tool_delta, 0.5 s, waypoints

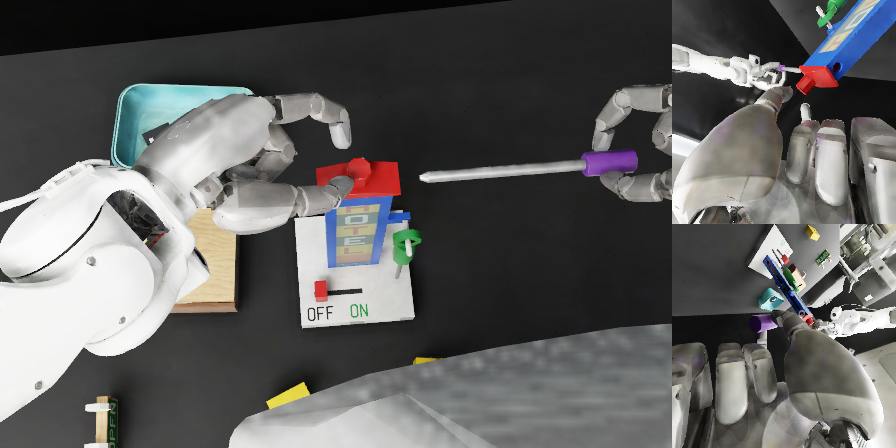R 237 611 256, -62 79 -3, 6 1 -100, 17, tips -42 -83 194, -42 -108 196, -24 -79 96, -4 -83 91, 16 -88 80. L 4 566 237, 82 56 6, -8 0 100, 26, tips -44 77 196, -43 110 196, -25 76 99, -5 79 94, 14 82 84. Camera 871, 0 95 31, 100 0 0

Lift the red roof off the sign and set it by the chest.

R500500500500500500492t500501500i500500500l500500500 L511499522500500500512t498496502i498506502
